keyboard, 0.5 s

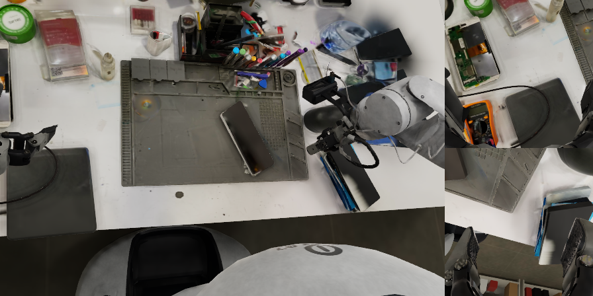R 455 740 215, -1 100 -1, 87 1 49, 91. L -159 631 186, 17 61 77, 98 0 -21, 120. Camera 856, 27 93 23, 96 -28 0

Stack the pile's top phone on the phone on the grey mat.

R> d62 r2 s10
